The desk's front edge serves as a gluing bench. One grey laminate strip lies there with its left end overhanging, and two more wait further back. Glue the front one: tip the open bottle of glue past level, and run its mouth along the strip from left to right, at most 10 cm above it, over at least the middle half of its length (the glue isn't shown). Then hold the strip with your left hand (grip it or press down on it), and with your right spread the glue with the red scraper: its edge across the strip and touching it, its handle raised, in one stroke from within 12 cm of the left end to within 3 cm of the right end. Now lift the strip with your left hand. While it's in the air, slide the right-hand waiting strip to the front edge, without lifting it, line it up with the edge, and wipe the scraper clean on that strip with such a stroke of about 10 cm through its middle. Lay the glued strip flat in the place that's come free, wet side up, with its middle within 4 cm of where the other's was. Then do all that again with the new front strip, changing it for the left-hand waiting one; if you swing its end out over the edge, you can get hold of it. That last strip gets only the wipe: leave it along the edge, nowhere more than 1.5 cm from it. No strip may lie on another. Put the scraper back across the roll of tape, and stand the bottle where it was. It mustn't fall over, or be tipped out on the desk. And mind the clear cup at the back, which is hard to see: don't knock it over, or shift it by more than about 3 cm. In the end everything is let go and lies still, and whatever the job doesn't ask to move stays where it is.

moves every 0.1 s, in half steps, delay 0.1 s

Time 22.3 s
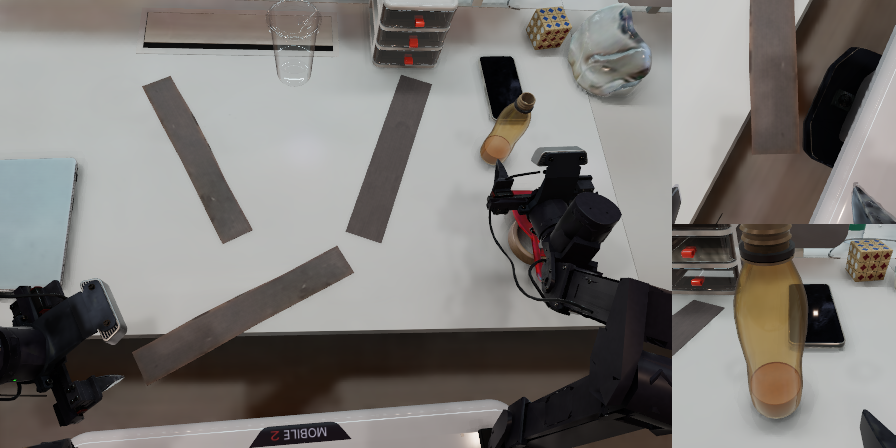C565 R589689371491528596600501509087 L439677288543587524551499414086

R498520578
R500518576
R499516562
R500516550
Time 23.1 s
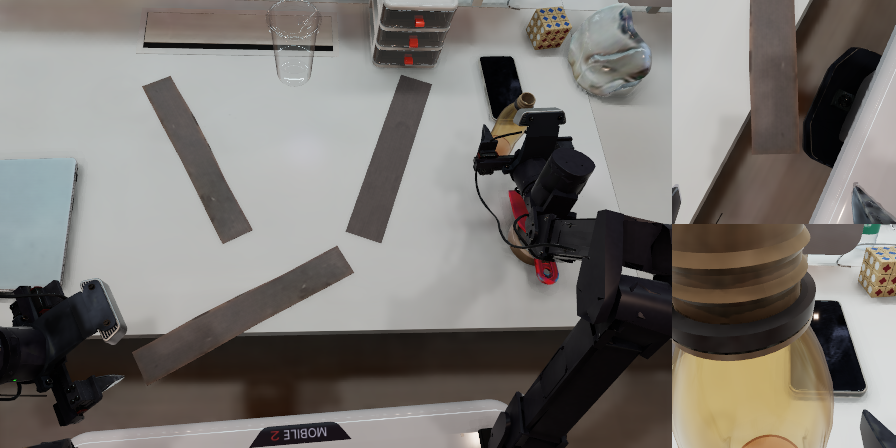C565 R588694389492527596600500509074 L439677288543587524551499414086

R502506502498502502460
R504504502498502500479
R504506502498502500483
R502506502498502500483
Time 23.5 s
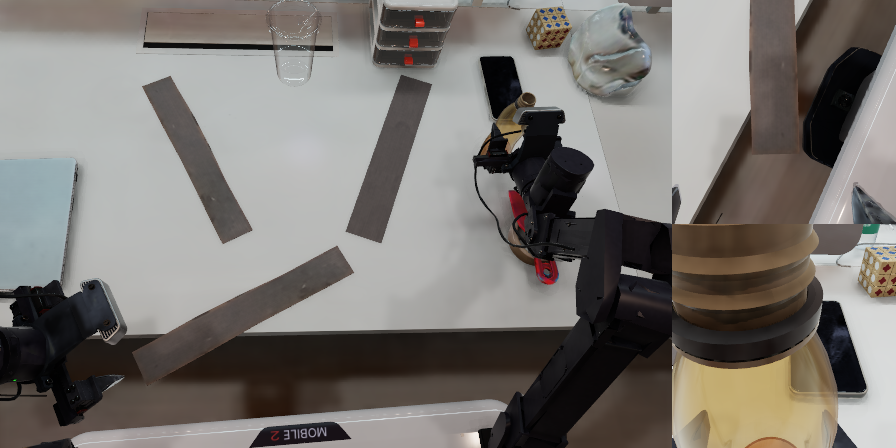C565 R588694389492528596600500509051 L439677288543587524551499414086

R502504500498502500483
R502504500
R500504500
R500504500
R500504500
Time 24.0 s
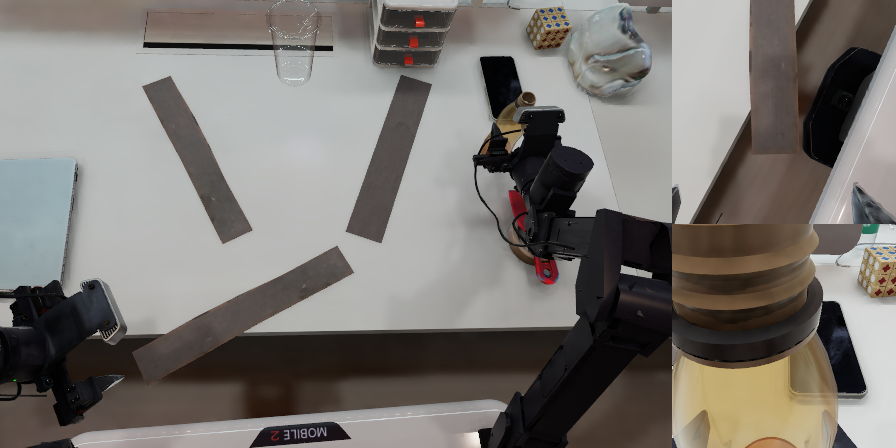C565 R588694390492528596600500508051 L439677288543587524551499414086

R498492498
R494482496
R481458488500498498490
R469434483504494496490
R444428471509484489490
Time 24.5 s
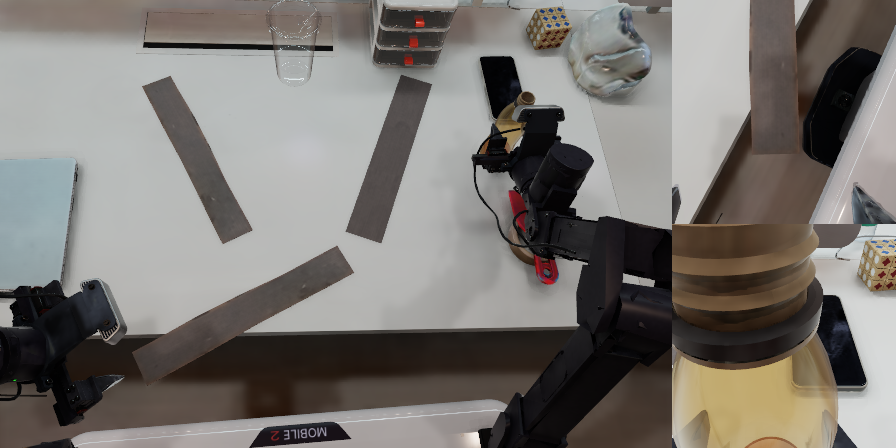C565 R585689388492530595600500509051 L439677288543587524551499414086

R427442460511478483490
R398470445512468473490
R381484436517460467490
R373490433519454461490
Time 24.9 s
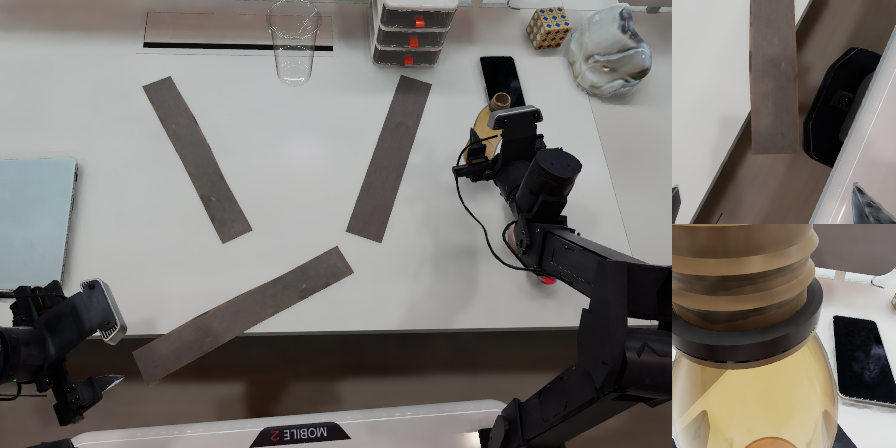C565 R571685379482529594597489522051 L439677288543587524551499414086

R371486433523452462490
R371486431525452462490
R369488429523454462490
R371490429523454462490
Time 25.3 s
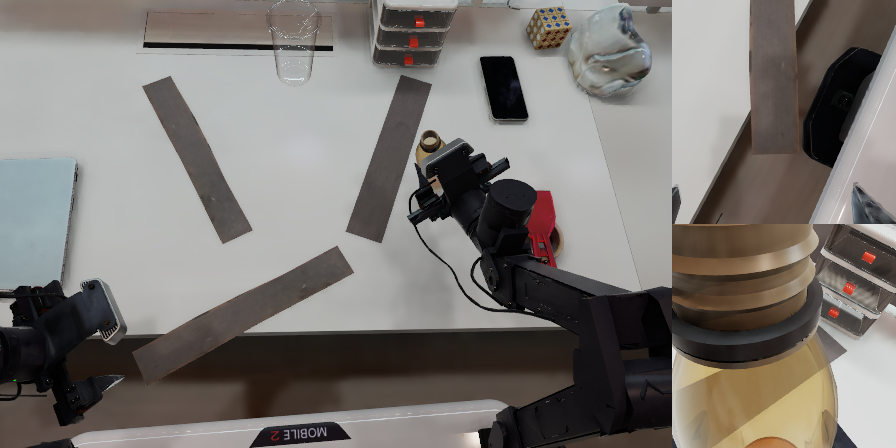C565 R544687364458529586577462550051 L439677288543587524551499414086

R373494431523456462490
R377500430521456462490
R377502430519456463490
R377502430519456463490
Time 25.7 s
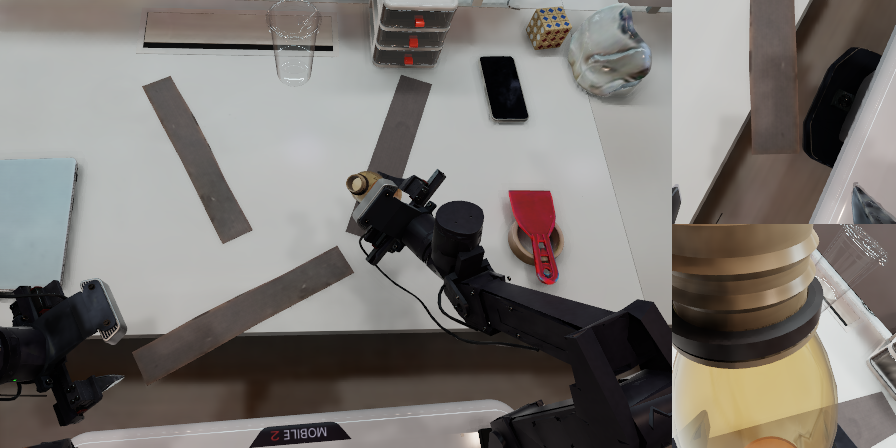C565 R523688352443532575552443564051 L439677288543587524551499414086

R377500430519458463490
R375502430519458463490
R377506430519458463490
R377506432517456463490
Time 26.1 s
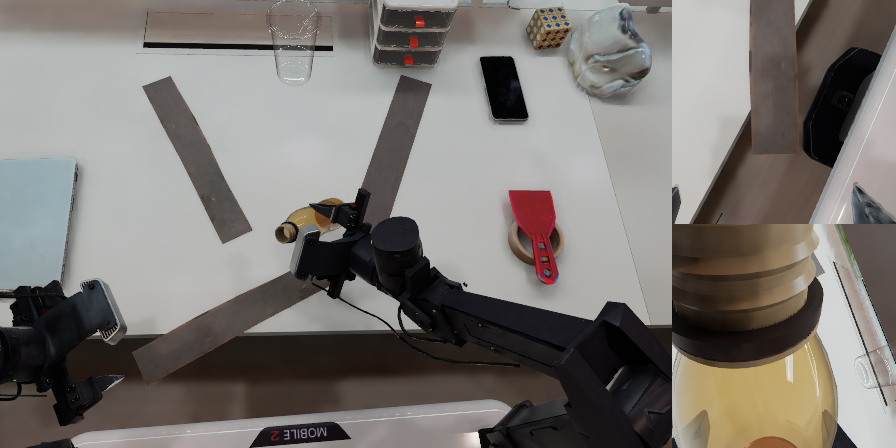C565 R496691336430542558512427568051 L439677288543587524551499414086

R377506432517456463490
R377506430517456463490
R379510428517456463490
R393508435515460467490
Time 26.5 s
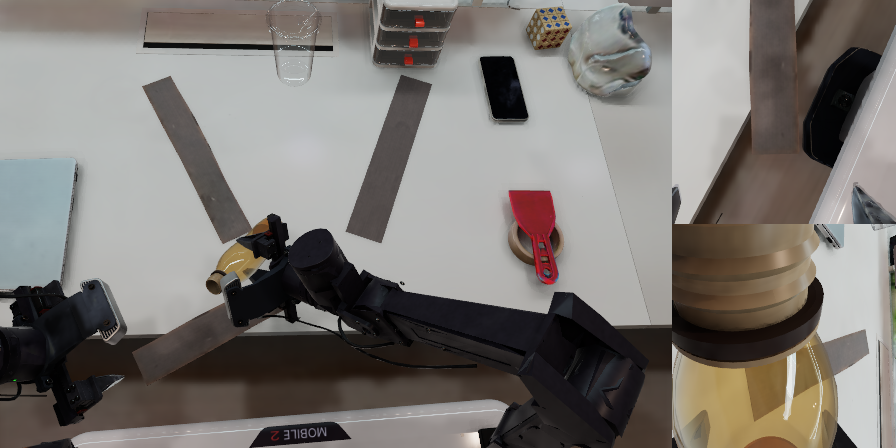C565 R472693322428555541475423559051 L439677288543587524551499414086

R404508442514464471490
R433502462510476481490
R456500476507484489490
R481494492504492496490
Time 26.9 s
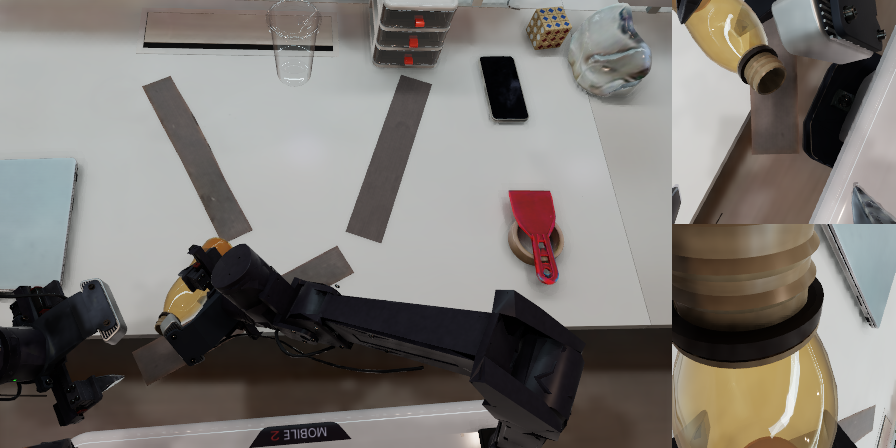C565 R459695314430564532455426550051 L439677288543587524551499414086

R492490499
R494488502
R494486502
R494486502
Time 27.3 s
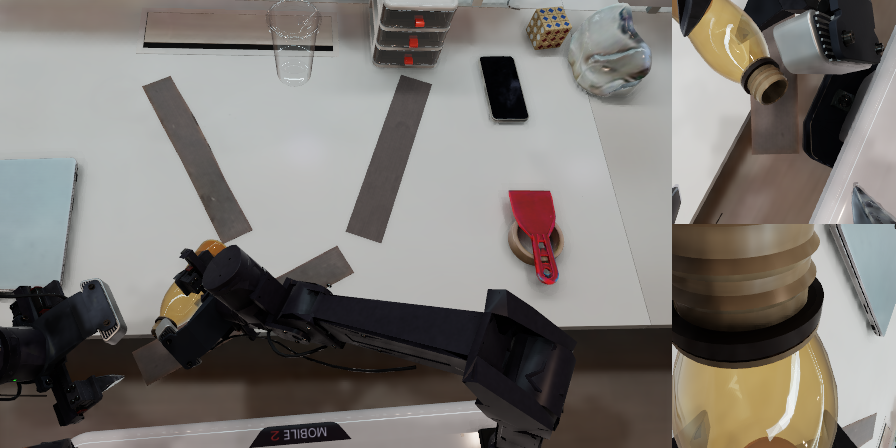C565 R458696314431565531452426548051 L439677288543587524551499414086

R494486502
R494488502
R494488500
R496492500
R498494500
R498494500
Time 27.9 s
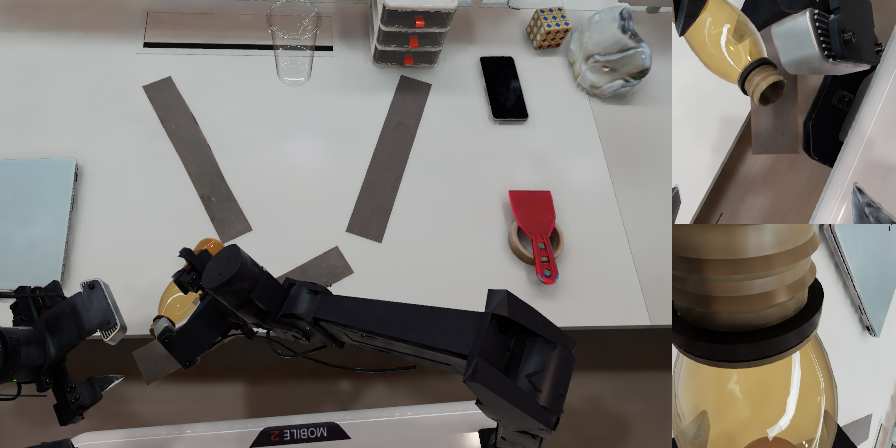C565 R457695314430564531453426547051 L439677288543587524551499414086

hold
hold
hold
hold
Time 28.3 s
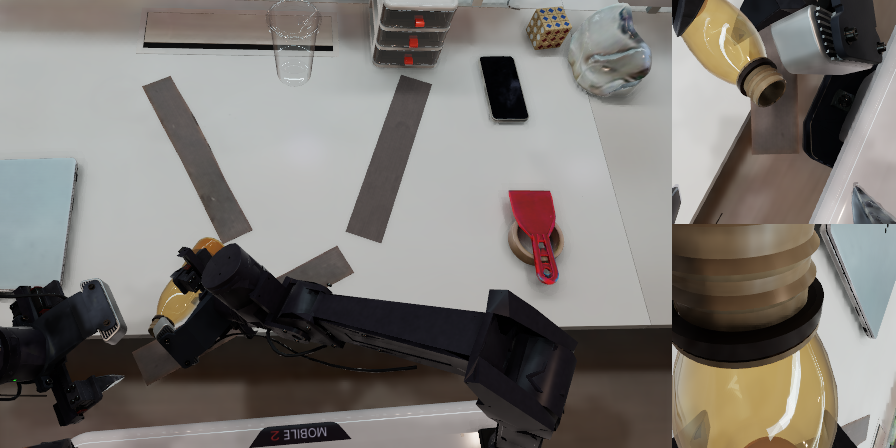C565 R457695314430564531453425547051 L439677288543587524551499414086

R502500500506500497490
R504502502512500495490
R507504507527502488490
R511506509539502485490
R515508509552502480490
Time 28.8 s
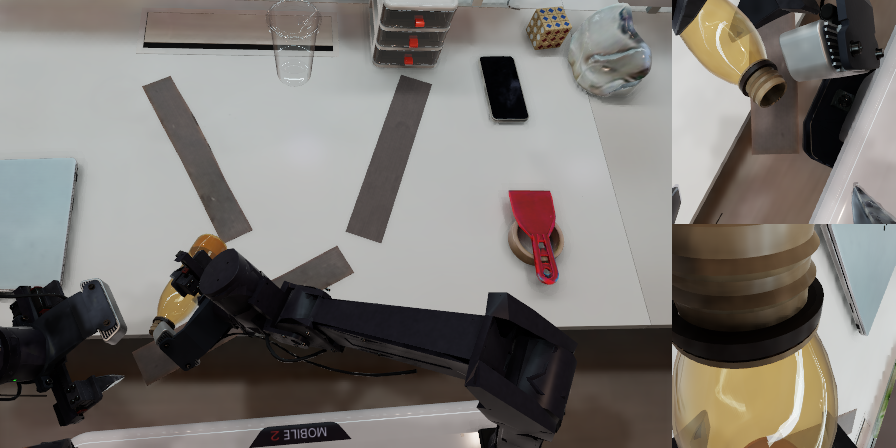C565 R458695314432563539449422536051 L439677288543587524551499414086

R517508513560502477490
R521504518562502477490
R524504522560502477490
R544508532544504482490
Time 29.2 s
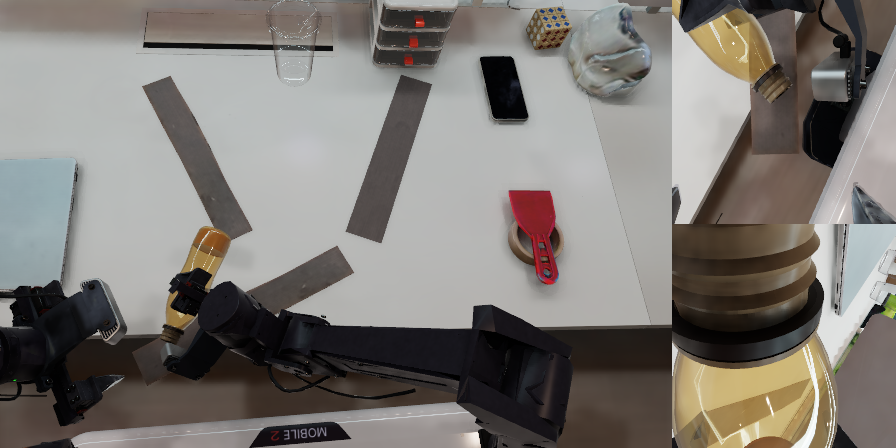C565 R460695315438554556440421510051 L439677288543587524551499414086

R561508539529504486490
R578502549515502493490
R586496557508502499490
R586498553
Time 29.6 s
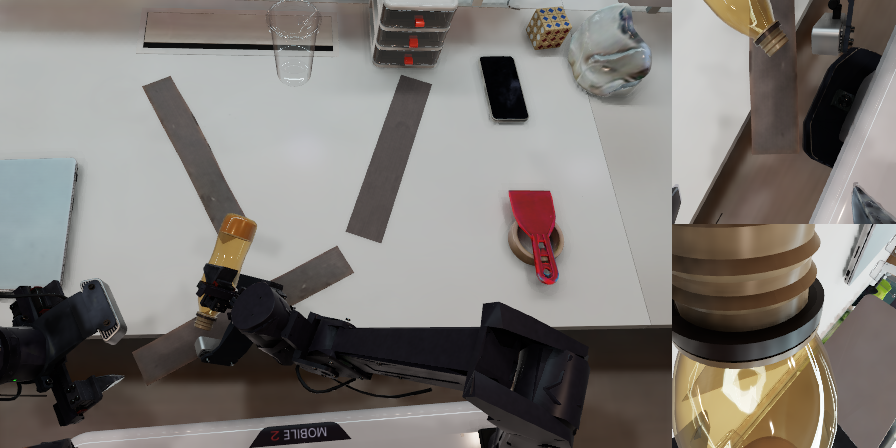C565 R474695324442549565435424498051 L439677288543587524551499414086

R586502549
R583502545
R582502547
R584504547 L500514500
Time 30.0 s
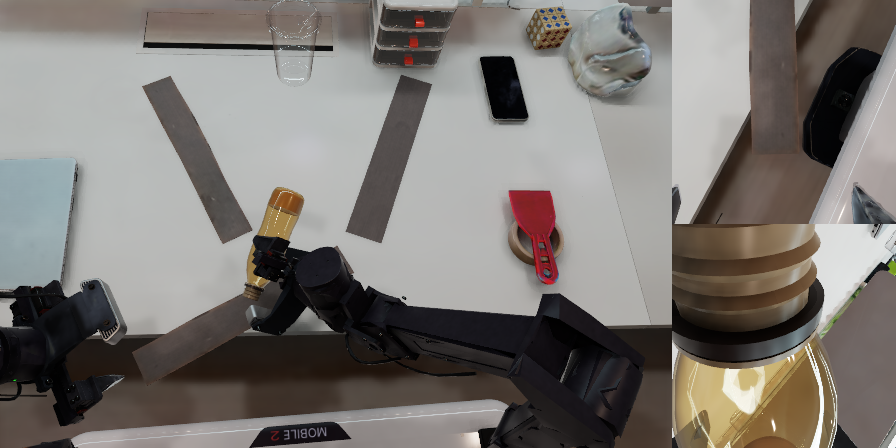C565 R491695334442548566435424498051 L439677288543587524551499414086

R584506547 L502530500
R579506543496498500490 L508568503500500500493
R575506538494498502490 L509596507500500500493
R556506525475498506490 L509610509500498500492
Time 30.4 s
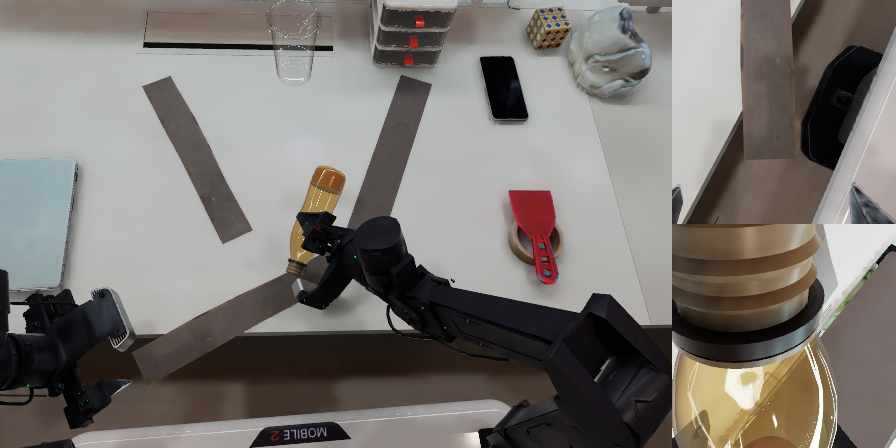C565 R505694343442547566436423499051 L441685288544587523550497413082

R537510511459496511490 L507612513504498502495
R522510502444496518490 L503582512506496502500
R516510495436498521490 L499554514506496504500
R518512495436502525490 L497524512
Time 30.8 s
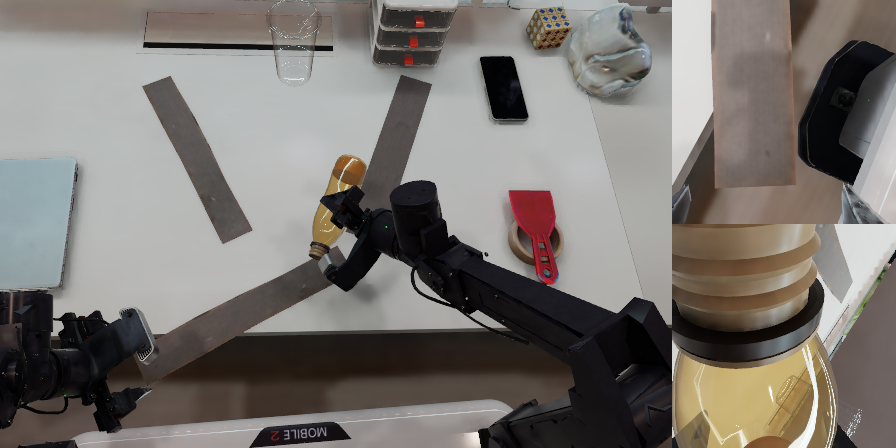C565 R512692347435557551445419520051 L443704288544587523551498414077

R524514496438506527490 L495510508
R536512505447514532490 L496504504
R543504514455522534490 L496504502
R556498525465532539490 L496504502
